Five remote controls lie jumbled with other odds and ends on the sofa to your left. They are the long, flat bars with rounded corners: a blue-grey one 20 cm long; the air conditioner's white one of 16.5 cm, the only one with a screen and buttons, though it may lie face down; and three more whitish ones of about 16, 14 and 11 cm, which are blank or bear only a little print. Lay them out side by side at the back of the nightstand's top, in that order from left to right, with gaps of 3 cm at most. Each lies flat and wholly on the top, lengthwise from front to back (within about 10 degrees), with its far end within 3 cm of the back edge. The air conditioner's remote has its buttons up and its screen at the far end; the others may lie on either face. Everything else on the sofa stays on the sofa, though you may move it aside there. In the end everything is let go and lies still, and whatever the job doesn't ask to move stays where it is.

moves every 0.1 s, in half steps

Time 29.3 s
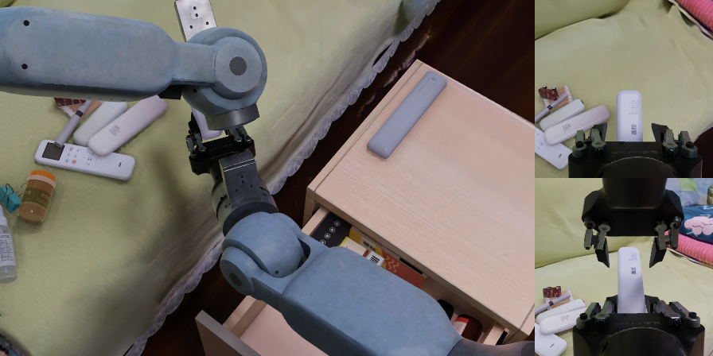C560 R476713395472531591595500530037e564666270 L472703405481578559595501530062e406607341

R543514470497506501490 L501472477504512502500
R557508472495510502490 L489492489506522501500
R563504475495512502490 L476508490505524504500
R567500481495516502490e522508459 L475512493505522504500
R567500485493518501490e517512460 L477518499506522502500
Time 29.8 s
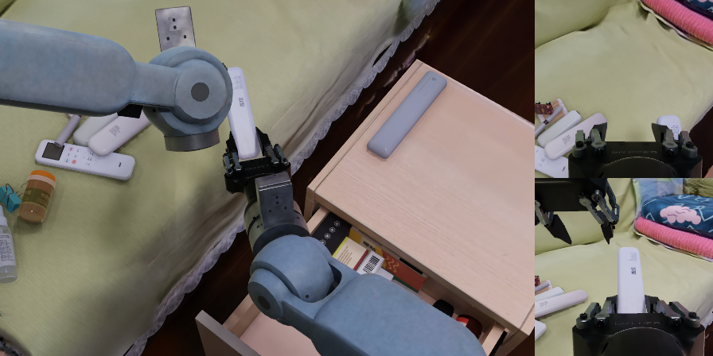C560 R492716389481536591598501519037e571666261 L469701404492574567599500512062e397604339

R571498487492518503490 L471524503505522504500
R547496492495510502490 L479518498503514503500
R548494494496512500490 L481516498500514504500
R559494495495516502490 L481518505500520504500
R572494494492518503490 L471522507500522504500
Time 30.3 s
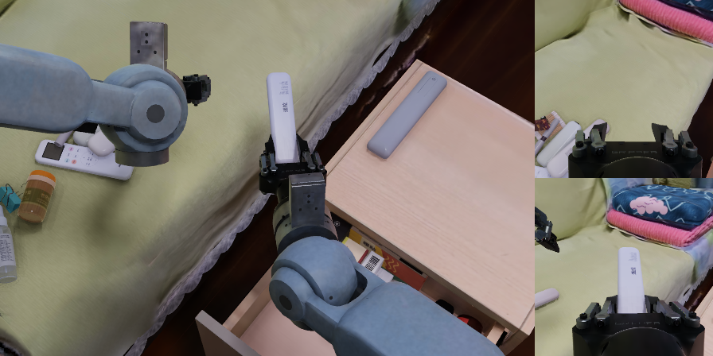C560 R507716386493542591600504506037e575665255 L465705405502572569600502495062e388603337

R550496495495512502490e508504477 L478518501500514504500
R548492499496510500490e506506476 L480516502498514506500
R561496495493514501490 L481518503498520506500
R580492497493518501490 L468520508498520506500
R551494498497512503490 L480518502496512505500
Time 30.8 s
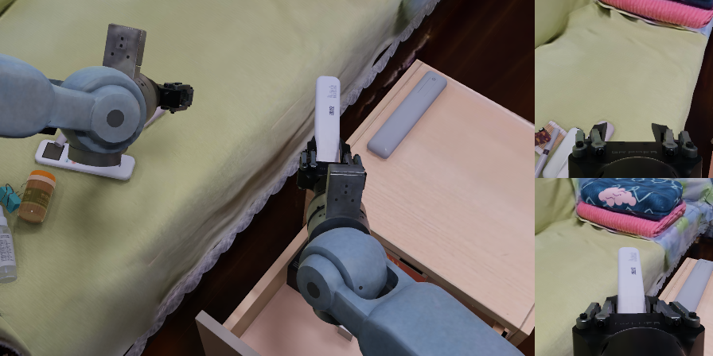C560 R523715385503547588600505494037e578665251 L460709406510573567598506479062e381602334

R548494499497512501490 L479516504498512506500
R562496498493516501490 L482518507498520506500
R577492498493518501490 L467524510495520507500
R551488502497512501490e501504487 L475516509496512505500
R552492500496512500490e498506488 L475516509492512508500
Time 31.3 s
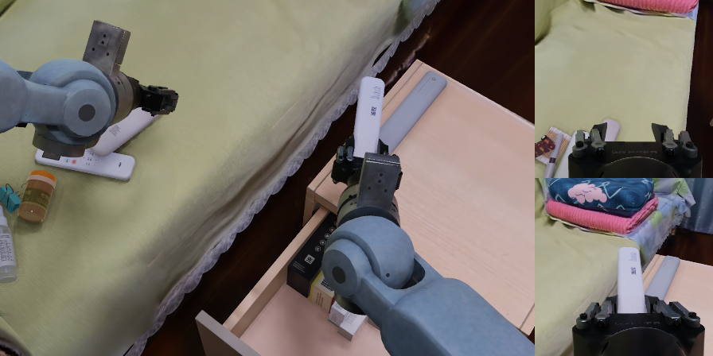C560 R537714384513552585598505482037e580664248 L456713407517577562593509464062e377601332

R562498498493516501490 L475522509487518510500
R564496499495516502490 L468518515490516509500
R565496501495514502490 L462522517489518511500
R570498499493516501490 L461530516483524514500
R576498500494518499490 L454532522478520515500
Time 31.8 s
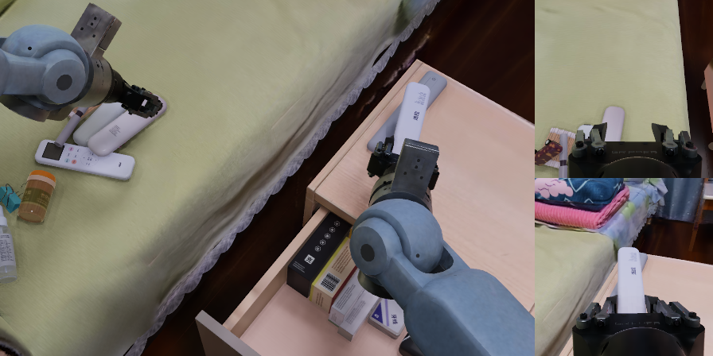C560 R552715383523557579595505468037e581663246 L449720408521586546583510444062e377599332

R572500500494516499490 L456530522474516515500e531494513
R570502499493516501490e495506496 L456528522474512515500
R574502499493518501490e494510498 L457526525474512515500
R568510499493518501490 L465522520482508512500
R566514498493516501490 L472514519490502509500e554486516
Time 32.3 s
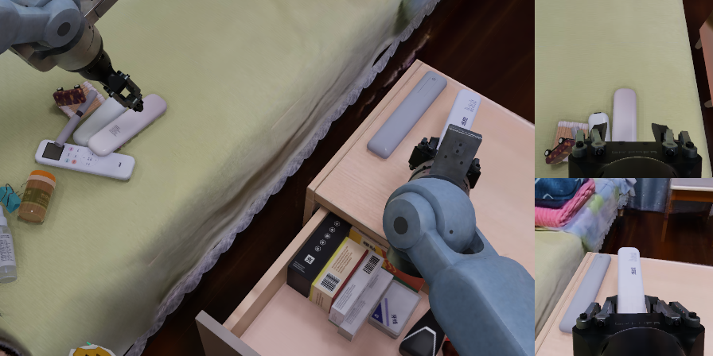C560 R569717382533563571589503455037e581663246 L442726412516596525575505434062e386599336

R565514500493516501490 L485510504494502504500e547476511
R568514499493516501490 L488502508
R564520499493516501490 L491500507
R562524498493516501490
R554530497493516501490 Le529480504
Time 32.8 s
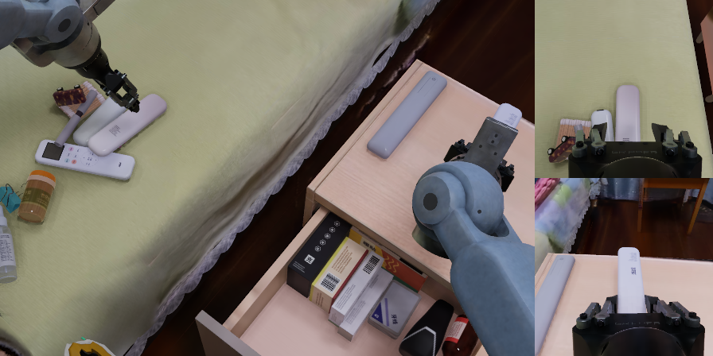C560 R584722381541567561583501444037e580663249 L441727412515596523574504433062e392596337

R547530496496514500490e485512511 Le533476503
R533524499497510501490e486512507 L492498503
R522526499497506501490 L493500501
R518524499
R515522500 Le525486502
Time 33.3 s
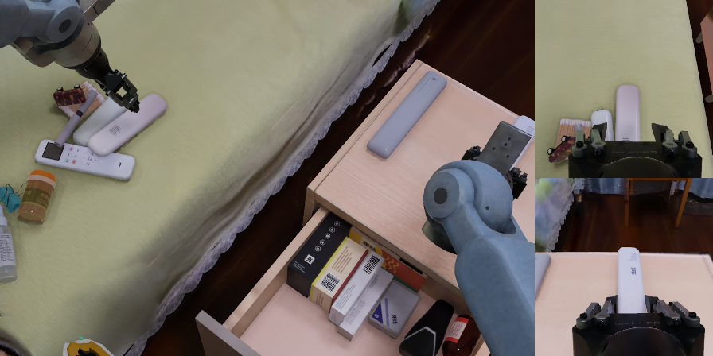C560 R591728381544569557579500439037e578665250 L441727412515596523574504433062e396593338

R513518499 Le532482503
R510514498498502499490 L495500502
R507510499 L495500502
R504510500
R506512501 Le519490502
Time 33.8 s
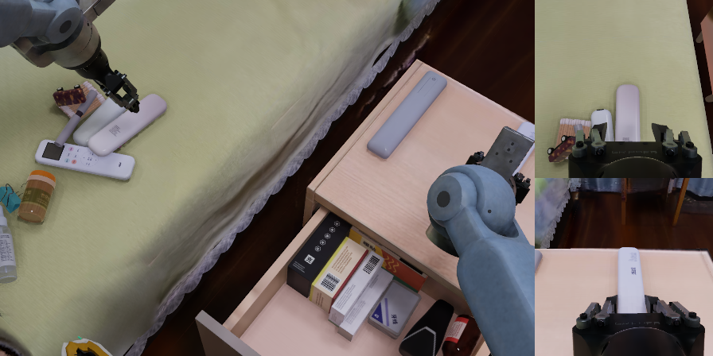C560 R593731380545569556579499438037e578665250 L440727412515596523574504433062e400591338

R504514500 Le523488501
R503510499 L497500503
R502504501 L496500500
hold
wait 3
R499500502502502501514 L501504503
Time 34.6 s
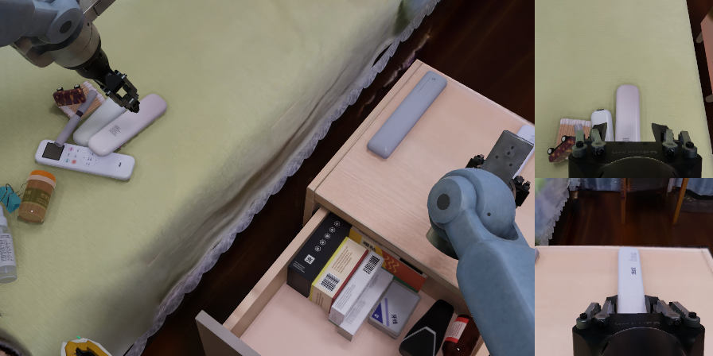C560 R593733380545569556579499438037e578666250 L440727413515596523574505433062e403590338

R499500502502502501513 L502506505
R500500500500500500511 L507514509
L511520511
L514524513e533520510
L514526513e535522509
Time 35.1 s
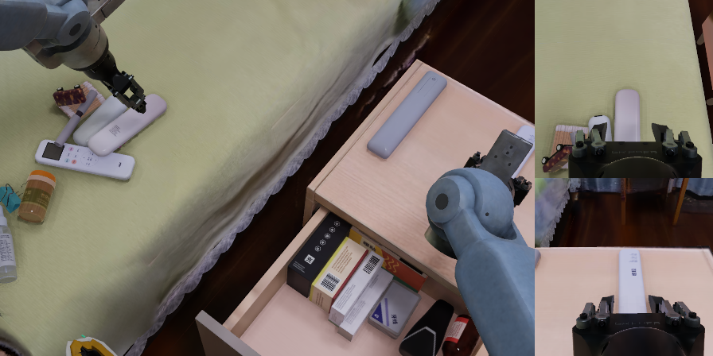C560 R593733381545569557578500438048e577666250 L443731415515596523574504433062e406593340

R502494496 L507526514
R500486496 L503528512
R492468494 L508528512
R484456491 L511528511
R476446494502494501500 L512526512
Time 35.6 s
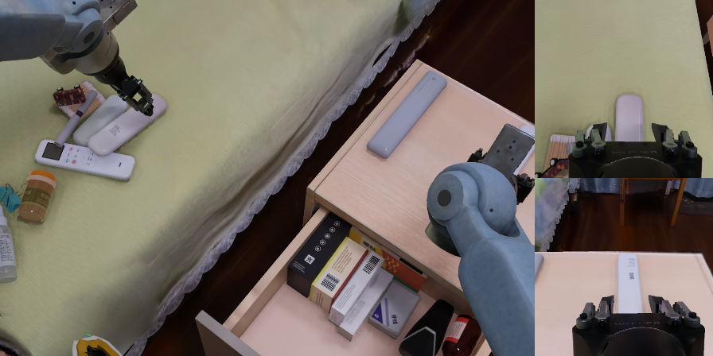C560 R591726379545569556579499438048e579664249 L444737418514596523574505433062e411600341

R471446496502488501500 L511526511
R467448495500484500500 L509528508
R463450495500482500500 L508530508
R462454497502482501500 L507528505
R464462498502484501500 L507522505
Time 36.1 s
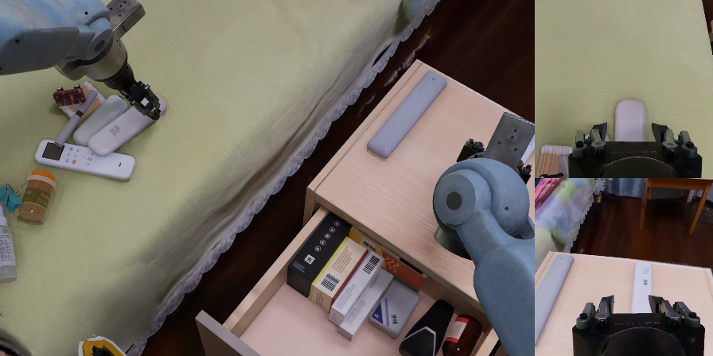C560 R584715377537569562586499450048e584660244 L446744420514596524574505433062e414607342

R473472497500488500500 L506516502
R477478499500492500500e518474499 L504510502
R478482500502492501500e519472502 L503508499
R481484498500492500500 L504506500
R484488497 L505504498
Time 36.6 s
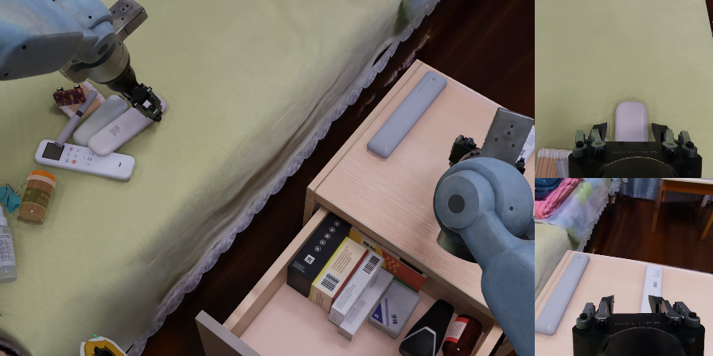C560 R579710377532569565590499456048e588655243 L446746421514596524574505433062e415610342

R487488499500496500500 L503504497
R489492500e513478501 L503504499
R489494500500496500500e514474502 L503504499
R489492500500494500500 L503502497
R487492499 L503502497
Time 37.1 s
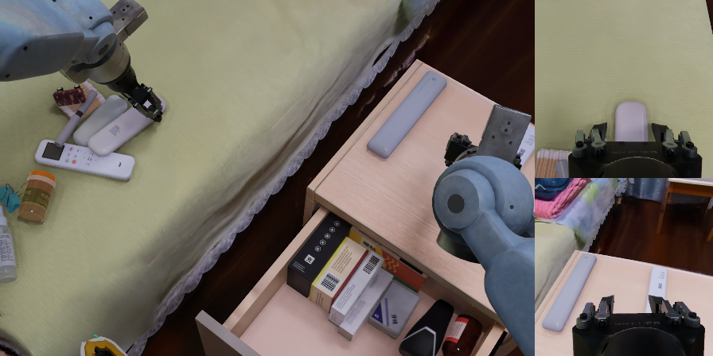C560 R576708377530569566591499459048e589652244 L446746421514596524574505433062e415610342

R492496499 L503502497
R494498499
hold
hold
hold
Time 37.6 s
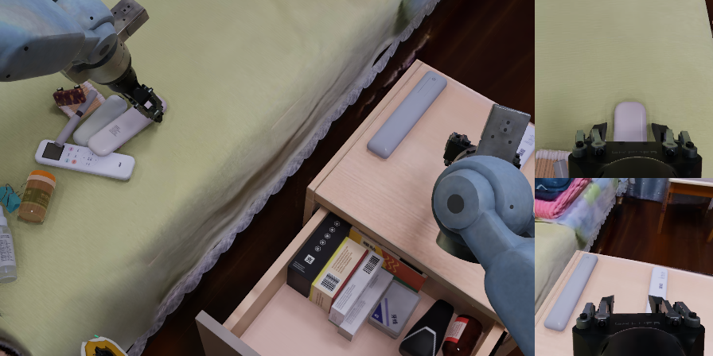C560 R576708376530569566591500459048e590652244 L446746421515596523574505433062e415610342

hold
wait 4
R500500500500498500524 L500500500500500500460
R500500500500498500524 L500500500500500500460
R503500499500500500518 L501500498498500499460
R504500500500500500505 L501500498498500499460
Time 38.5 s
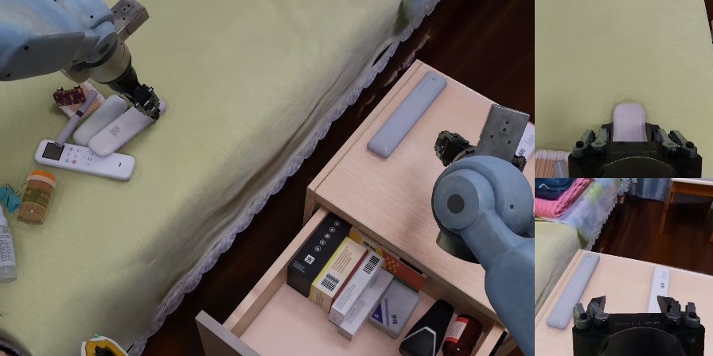C560 R575708376529569566592500460071e590652244 L447746421515596523574504433043e415610342

L498500499500500500460
L498500499502500501460
hold
R487500501503498499500 L500494500
R471500501505498498500 L499486502
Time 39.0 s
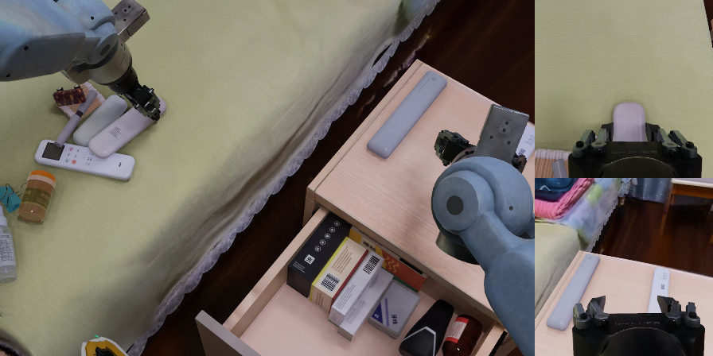C560 R574707377529568567592500461072e589652244 L447746420515596523574505433043e415610342

R443504502508494497500 L499476502
R426506501509490495500 L498468504
R422508499510490498500 L498468504
R424506500510490498500 L498468504503494497490
R424506500510490498500 L498468504509488495490
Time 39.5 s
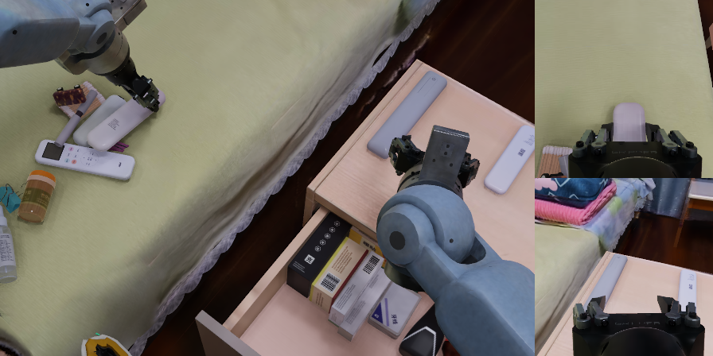C560 R558708378526561575595499468072e586657245 L447739421515596525576505435043e413604341

R419506500510490498500 L504466502509488493490
R448506500505494498500 L508478497506494496490
R448506500505494498500 L506478501506492496490
R440502503510494496500 L508472501509488493490
R417508501510490498500 L510466502510488491490
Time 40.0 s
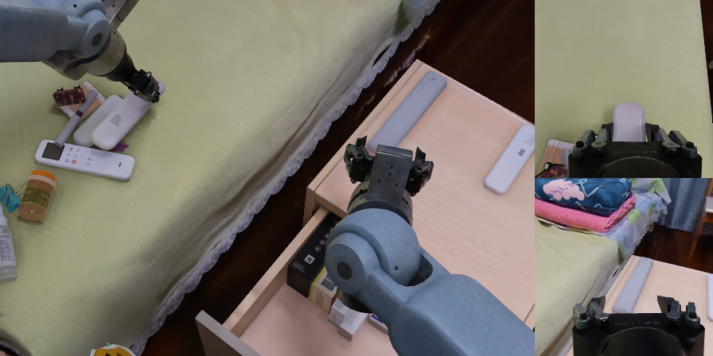C560 R542709378523554581596499474072e582662247 L448733421517593533582506443043e408597340

R446506499505494498500 L507478499506492496490
R450504500505494498500e476528501 L509478499506492496490
R438502504510492498500e471534503 L513472501509490493490
R421510501510490498500 L513468501511488494490
R452508499505494498500 L509480499506492496490
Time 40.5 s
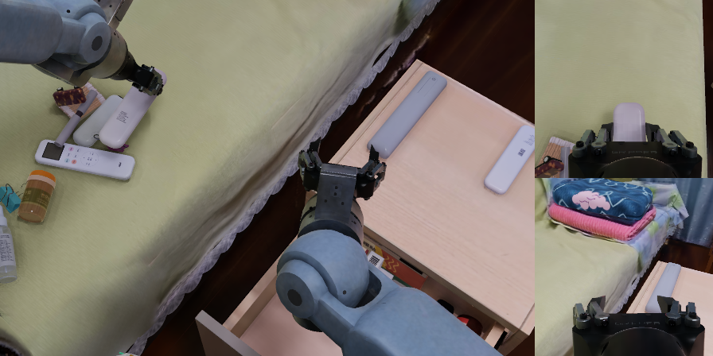C560 R526709379518547586598498480072e576668250 L450727420517590541587506451043e405592339

R452508499505496498500 L514476497507492494490
R442502504510494498500 L514466502512486492490
R439510500507492499500 L516470498509488493490
R449510502505494498500 L521470496509486493490
R444506504508494497500e465528505 L522464499515482491490
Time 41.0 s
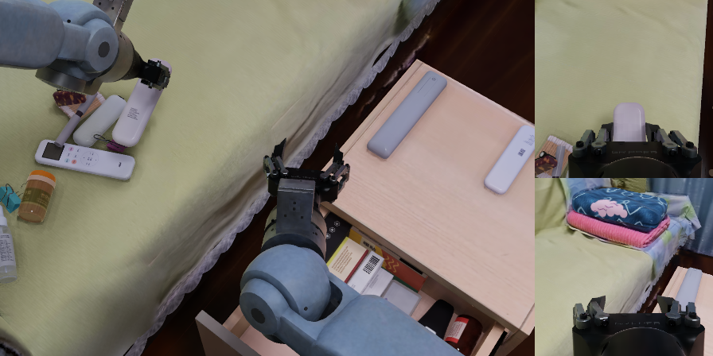C560 R513709380515540590599496486072e570672253 L454721420516585551593505463043e402589338

R431506503508492497500e461532505 L533462494515482489490
R434512502508492497500 L533466490513482490490
R437508506508492497500 L536466492515482491490e483508499
R438510504508492497500 L537466494515482489490e482518501
R439506506508492497500 L541474489514482488490
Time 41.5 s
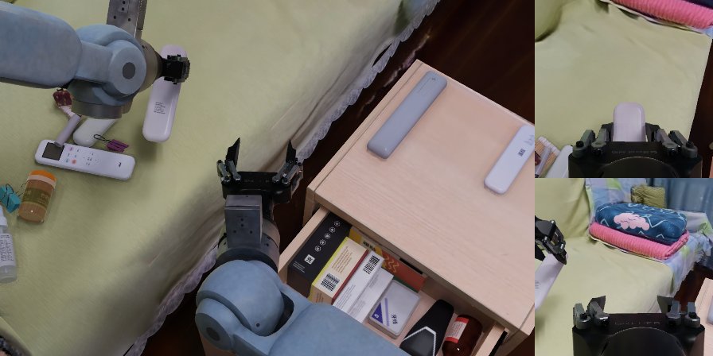C560 R497710382509533594600494492072e561677256 L462712419513576564598500480043e400590338

R437510506508492497500 L540476489513482490490
R438508508508494497500e457522508 L541476489513482490490e508524508
R440510509508494497500e456522507 L539478490513482490490e505532509
R443512512508492497500 L539482490513482490490
R445512518508492497500 L541482491513484490490
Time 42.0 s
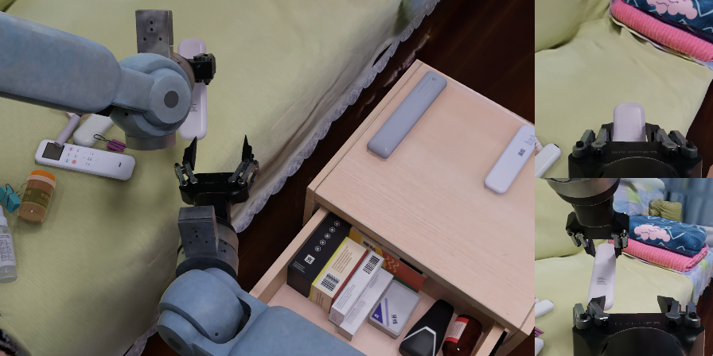C560 R481711385503525597600491499072e552681260 L471707417507566575600494497043e404594339

R461512531506494496500 L532488492509488493490e513526505
R478512541505496498500 L517494496506492496490e498528504
R497510533 L507498499502494496490
R500508526 L501496503
R500504526 L498494504
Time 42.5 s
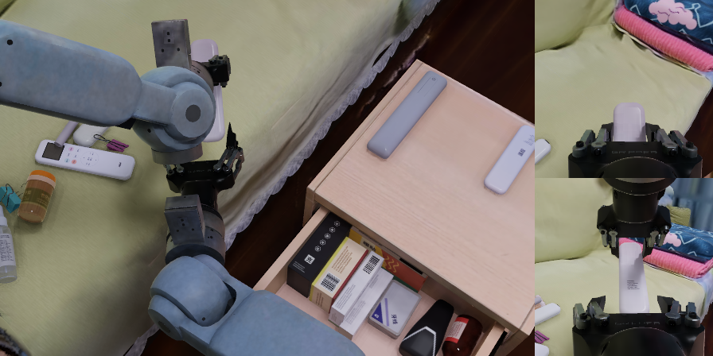C560 R476714392501522598599490501072e546681264 L475706416505564577600491501043e406599340

R502502525 L498496504
R504504521 L498496504e487512501
R502504516 L498496504e485514500
R501502513 L495500502
R501500513 L497498503
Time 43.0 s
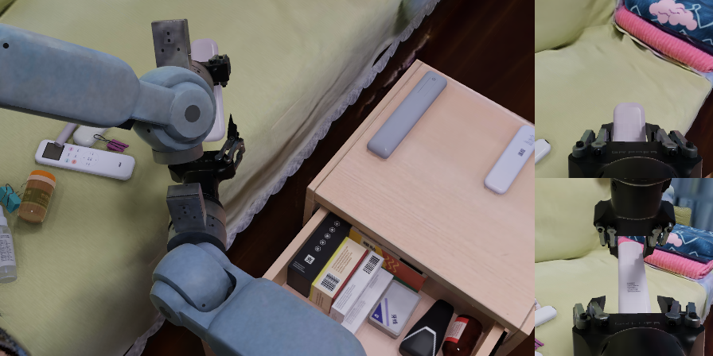C560 R476715396501522598599490501072e544680267 L475706416505564577600491502043e404600340

R501500513 L497496503
R501502513 L499496502
R501502509 L498498504
R500500504 L498498504
L499498502
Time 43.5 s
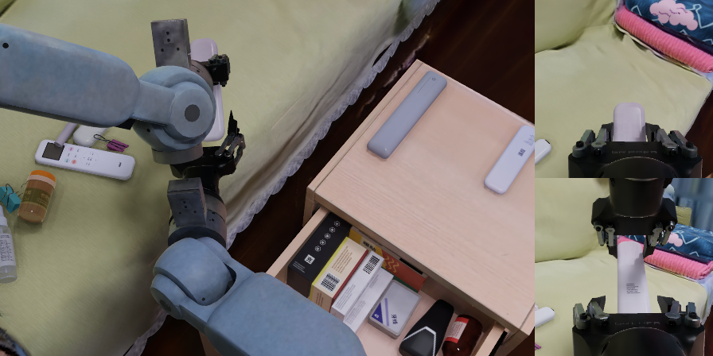C560 R476715398501522598599490501072e543680268 L475705416504564577600491502043e404600340

L499496502
L499496502
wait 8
R500500500500500500460
R500500500500500500460
R500500500500500500460
R500500500500500500460
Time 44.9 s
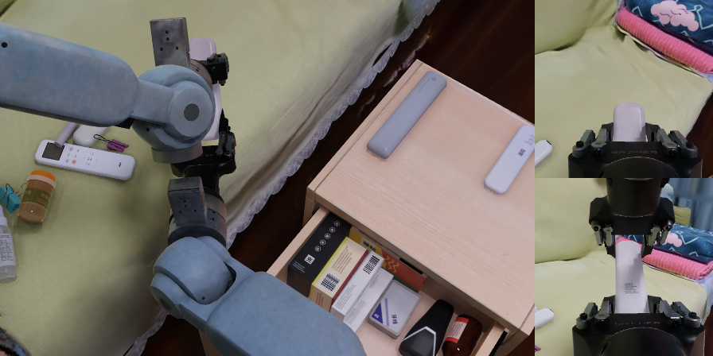C560 R477715398501522598600490501043e543680268 L474705417504564577600491502043e404600340

R500500500500500500460
R498500499500500500460
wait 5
L500500500500502500526
L500500500500502500526
L500500500502500501523
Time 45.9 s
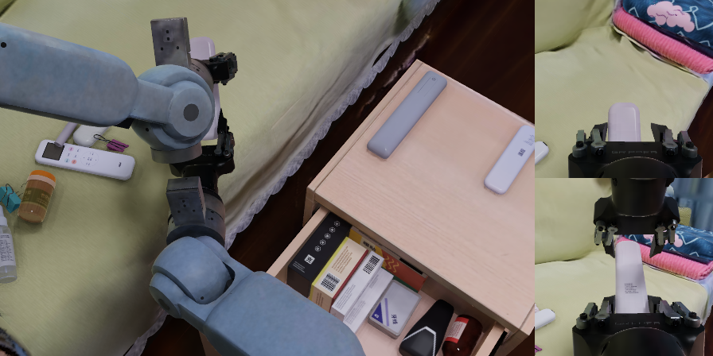C560 R476715398501522598600490501043e543680268 L475705417506563577600490501064e404600340

L494504499499498502508
L492506499
L489506500
L491504501
L491504501
L491494490
L492486479
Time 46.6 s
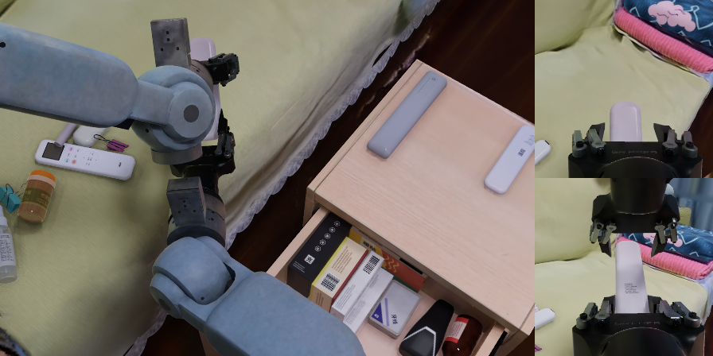C560 R476715398501522598600490501043e544680267 L475704415505563577600491501068e403599340

R507506488 L486476461496504505500
R515512476 L476470449490508509500
R539514471497504501490 L463490465486512512500
R556508472494508504490 L457510484485512511500e452488486
R563504475494510504490 L450522494485510511500e455498487
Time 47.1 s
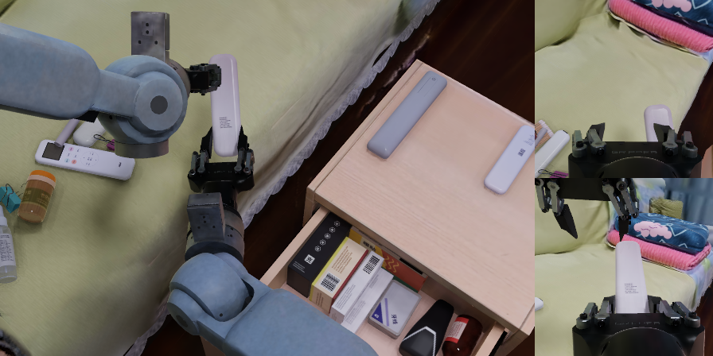C560 R486718392505525597600491497043e549681263 L468702407507572570600498493068e395593337

R564498484493512506490 L458518497487510510500
R568496488491514507490 L459518500487510510500
R573490492493514506490 L454522502487508510500
R545492495496508505490 L465514505492504508500
R545494495494510504490 L468514504492504508500
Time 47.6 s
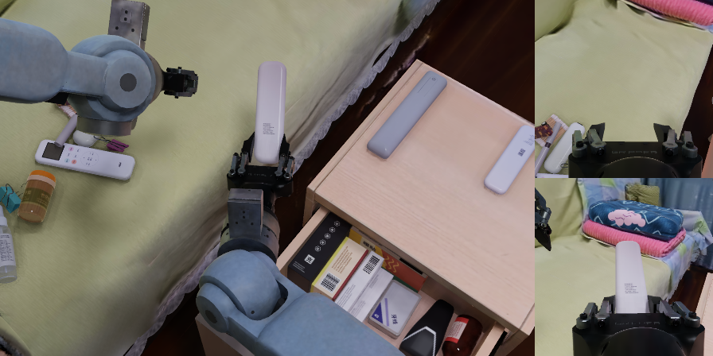C560 R501718389514532594599495487043e556680257 L461706406507579561599503484068e389591335

R560492497491512505490 L464518502489508511500
R577490498491514505490e516502477 L453520504488508512500
R552490500497510503490e506506481 L465514505492506508500
R546492500496510505490 L467514506491506507500
R559494499491512505490 L462520503488508508500
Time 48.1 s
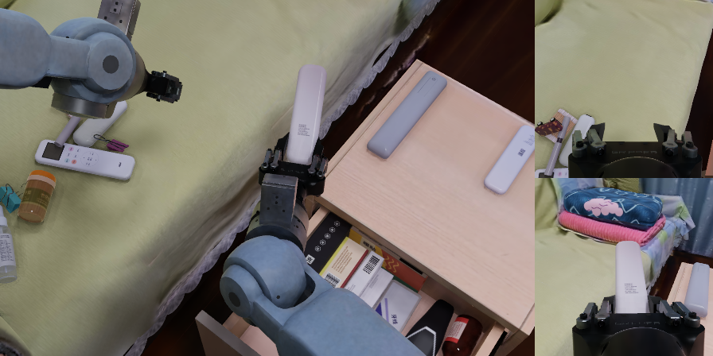C560 R515718388522540589597497478043e559680254 L454710406506585552596508475068e386590334

R580486501491516505490 L454520506489508511500
R550486504496510505490 L465514505492504508500
R549488503496510505490 L465516507492506509500
R560492502493512506490 L455524505486510512500
R561486504495512502490e504502491 L455522505489508511500
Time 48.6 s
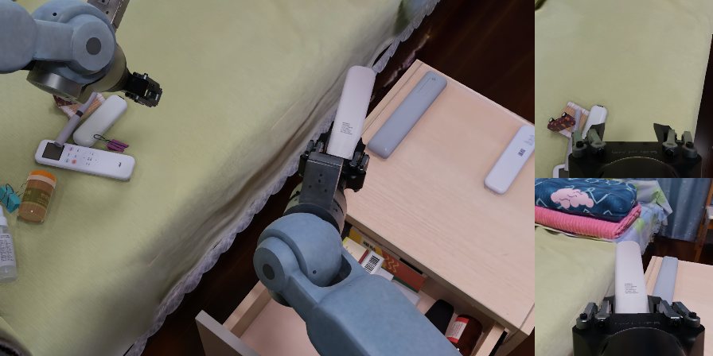C560 R531716388529547584595499467043e563678252 L446715407504590543593512466068e386590334

R558486503495510502490e501504492 L451524507486510512500
R559494499493512506490 L444532504481514514500
R571496502493514506490 L435534509482514516500
R570496504493514506490 L436534507482514516500
R571498502492514503490 L439534506482514516500
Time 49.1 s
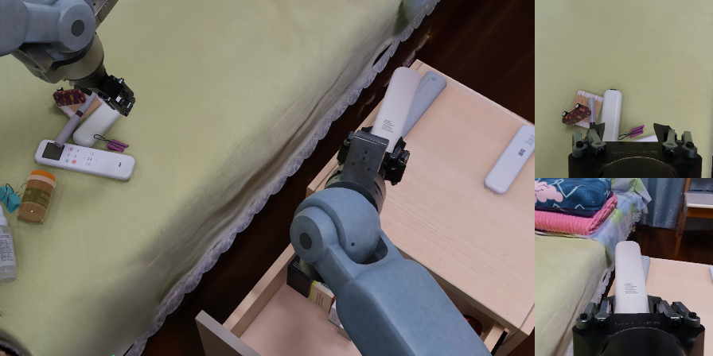C560 R546716388535554577591501458043e564677251 L434722407499596528586515451068e389591335

R571498502492514503490 L438532508482512516500e552496516
R569502501491514505490 L452526506488508512500e557488514
R569506501491514505490 L459512511493506510500
R569510501494512504490 L475504509498502506500
R567514500494512504490 L485502504e533486503
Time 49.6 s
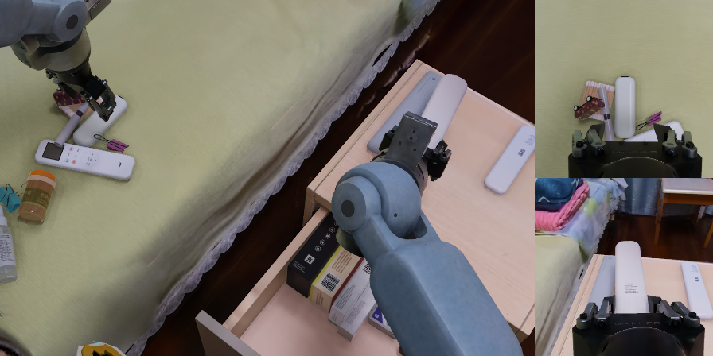C560 R562718387541561568585501448043e566675253 L427727408494598520581516444068e397590337

R565520500492514503490 L494504499e542480503
R563522501492514503490 L488500503
R555530499491512505490 L488500503
R544532499494510504490 L492500503e530486500
R530524502497508503490 L495500502e539482501
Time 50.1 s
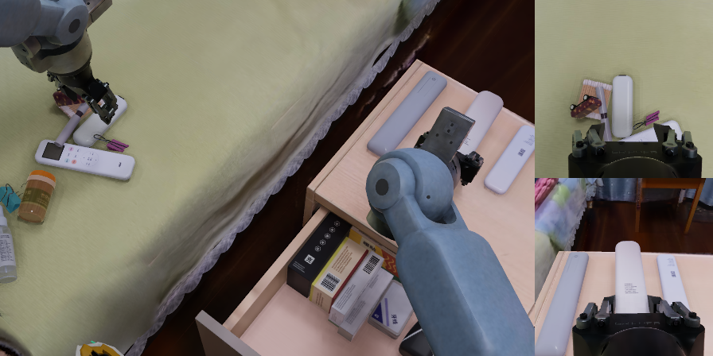C560 R575725386545566560580499440043e566674254 L428727407494598519581516444068e404587338

R521522502497506503490 L487496505
R516518503 L488498503
R513518501 L493500501e526492500
R511516500 L495502502e535490500
R512516498 L490500504
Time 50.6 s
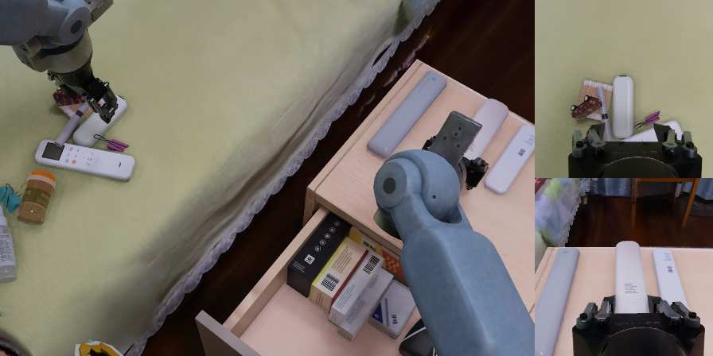C560 R578729387545567558579500438043e566674255 L427727407494598519581516444068e410585338

R509512499 L488500503
R509510499 L492498503
R506512501e507492505 L495498502e522494499
R507514499e507492505 L495500502e527494498
R506508501 L490500502
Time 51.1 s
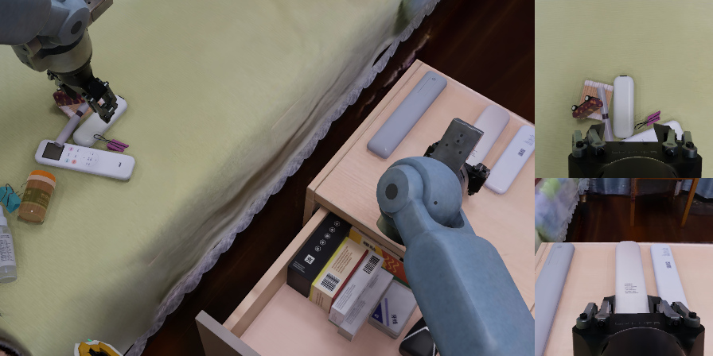C560 R579733386546568558579500438043e567674255 L427727407494598519581517444068e414584338

L490500502
L495500502
R501498503 L495500502
L495500502
hold
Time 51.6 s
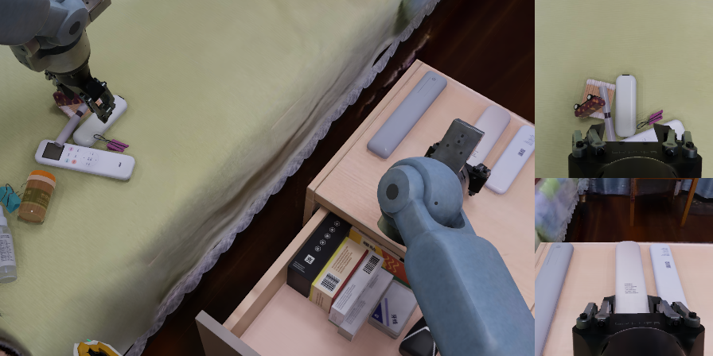C560 R580733386546567558579500438043e567673255 L426727408493598520581517444068e414584338

hold
hold
R500498500500502500514 L501502503500500500480
R500498500500502500513 L500506504500500500480
R499500502500500500511 L503514508500500500486
L505520509
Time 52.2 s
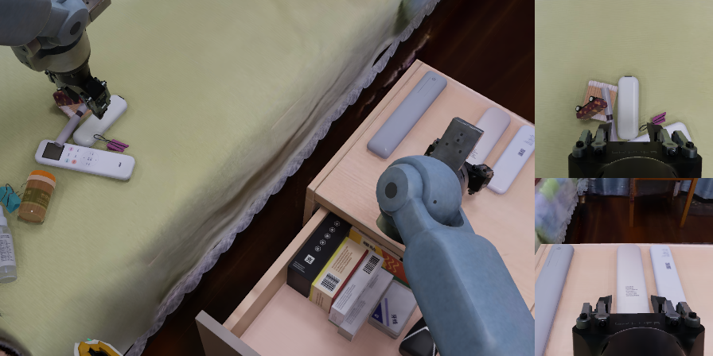C560 R580732387546567558578500438054e567673255 L426728409493598520581518444049e415586338

L509524510
L509526510e521526507
R499494497 L509526510e521528507
R498486495 L502524512
R491468492 L501526509
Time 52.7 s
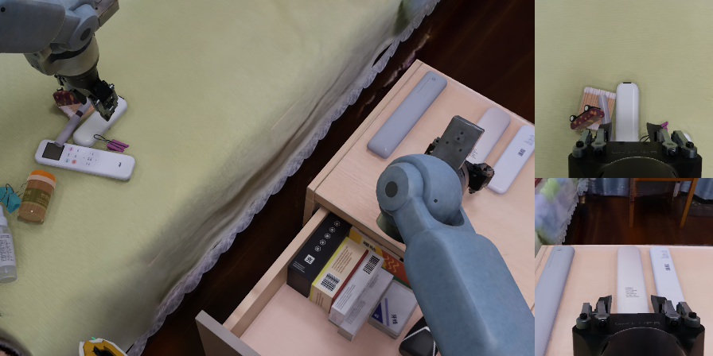C560 R579730386546567558578499438055e567673255 L427734412493598520581517444049e418592340

R487456490 L503528508
R477448492500494500500 L506528507
R473448493500488500500 L506526507
R468448493502484501500 L505526504
R466450494502482501500 L503528503
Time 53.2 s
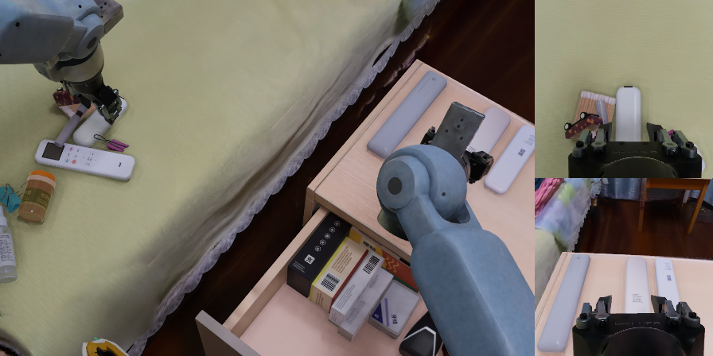C560 R574718384541567561583499445055e571671252 L427740415493598521581518444049e419599341

R463458495499482502500e534472491 L503526503
R465464496499484502500e535468495 L504522502
R475470498501488498500 L504516502
R476480496501490498500 L503512499
R477484497500492500500 L503508499
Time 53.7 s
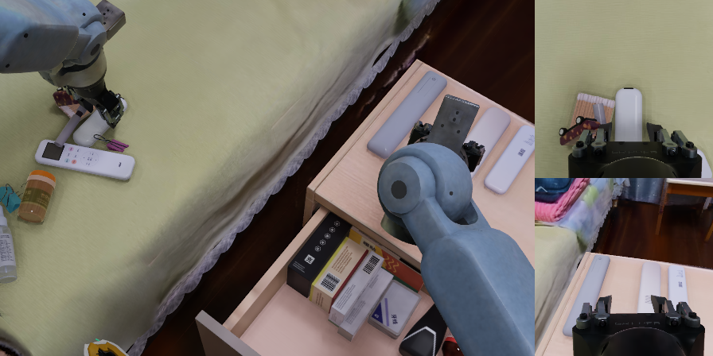C560 R567711383534567565589499454055e577666251 L427744416493598520581518444049e420603341

R482486497500494500500e523472503 L503506497
R486488498500494500500e526466505 L503504497
R492488499 L503504497
R489492500500496500500 L503504497
R488494497499496502500 L504504495
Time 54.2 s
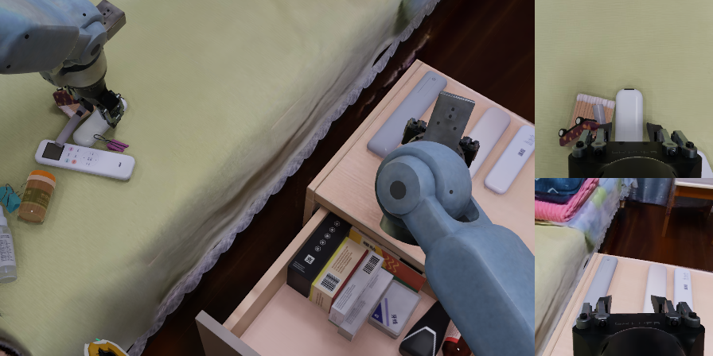C560 R564709383532567567591499458055e580662252 L427745416493598521581518445049e420604341

R488494497499494502500e519476502 L502504494
R490492498e520472504 L502504494
R496492498 L502504494
R496498498 L502504494
L502504494
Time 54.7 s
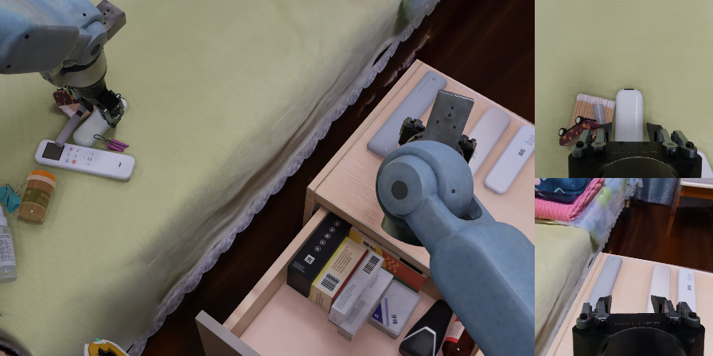C560 R562707383530568567592500460055e582658252 L427745416493598521581518444049e420604341

L502504494
L502504494
L502504494
L502504494
L502504496
L502504496
L502502496
L502502496
L502504494
L502504494
R500500500500500500511 L502504496498500499460
R500500500500500500511 L502504496498500499460
R500500500500500500508 L496502498500500500463
L496502500500500500464
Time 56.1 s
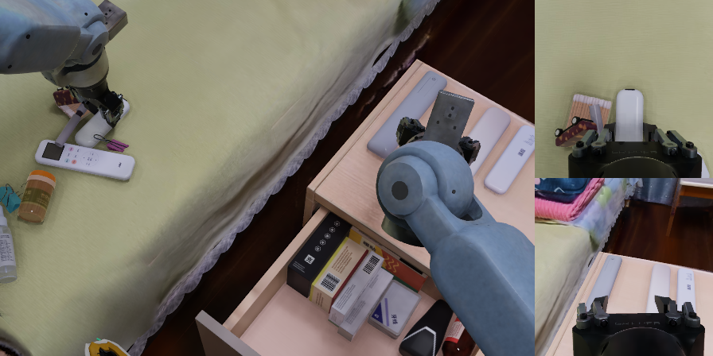C560 R562707383530568567592500460065e582658252 L428745415494598520581517444037e420603341

L496502500500500500464
L496502500500500500464
L496502500
R485500500503496497500 L496488500
R469502502508494497500 L498472499
R443508502510490498500 L503452503507498499490
R426508501512488497500 L507438509515498496490
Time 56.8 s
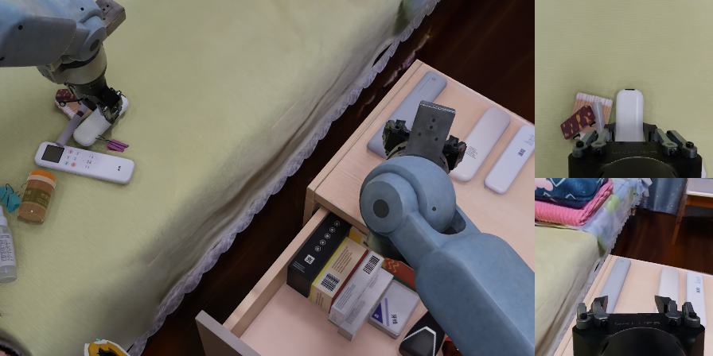C560 R555707383529562573593500464065e581660251 L429740415494597522582517445037e419598341

R424506500512488497500 L511444505516498494490
R426508501512486497500 L517450501517496492490
R425506503514486497500 L523454501519496491490
R419510500514486497500 L523452501521496492490
R448508500507492499500 L515470500513498495490e468476493
